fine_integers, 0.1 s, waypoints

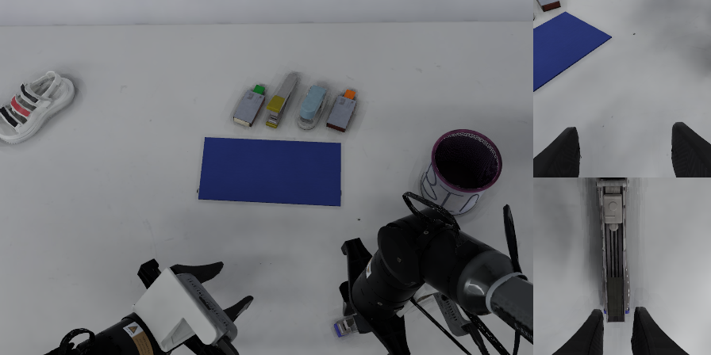R 210 -104 47, -7 16 -98, -95 -32 2, 14. L 234 54 88, 57 -68 -46, -77 -64 0, 48. Camera 1 8 868, 44 0 -90, -1 -100 0
21038,-10377,4694,-24668,17794,2404,1419,23422,5420,8806,21440,-10074,13009,4787

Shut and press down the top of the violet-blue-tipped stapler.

21297,-10246,5592,-24869,17387,2153,1380,23492,5418,8743,21467,-10086,12928,4826
